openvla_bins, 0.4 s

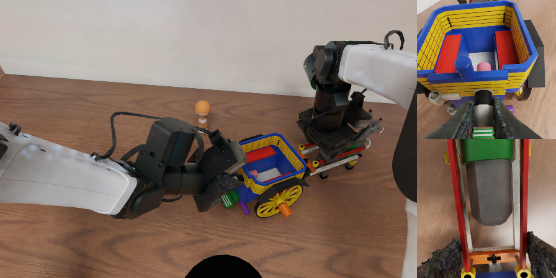R 261 22 640, 18 63 76, 36 67 -65, 57. L 50 83 560, 77 11 63, 36 73 -58, 15. Camera 567, 3 -70 -71

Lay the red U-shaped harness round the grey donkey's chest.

127 130 131 128 128 128 144 128 128 128 128 128 128 24
